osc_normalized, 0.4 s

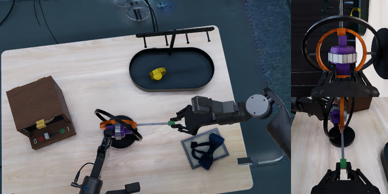R 342 -119 108, 7 86 -50, 100 -8 0, 13. L 335 79 106, 91 -41 0, 1 2 -100, 26. Camera 120 -1 1121, 30 -4 -95, -13 -99 0

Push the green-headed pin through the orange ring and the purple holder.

[-0.002, 0.003, 0.001, 0.000, 0.000, 0.000, 1.00, 0.073, -0.002, 0.003, -0.012, -0.013, -0.013, 1.00]
